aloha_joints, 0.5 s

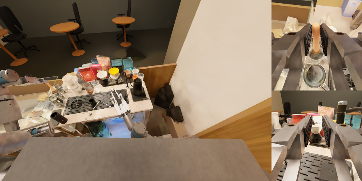R joints 117 -103 -150 -73 -61 32 76, 489 177 230, 87 50 0, 50 -87 0, 18. L joints -111 -68 68 -100 -14 83 0, 576 752 229, 66 24 -71, 35 -94 0, 15. Torso joints 127. Base. Camera 55 1 781, 62 0 -78, 1 -100 0
[-1.930, -1.196, 1.180, -1.753, -0.239, 1.445, 0.005, 0.16, 2.041, -1.791, -2.618, -1.282, -1.059, 0.565, 1.326, 0.20, 0.127, 0.000, 0.000, 0.000]

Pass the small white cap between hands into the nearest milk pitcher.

[-1.931, -1.197, 1.192, -1.689, -0.234, 1.415, 0.008, 0.00, 2.041, -1.791, -2.619, -1.282, -1.059, 0.565, 1.326, 0.04, 0.127, 0.000, 0.000, 0.000]
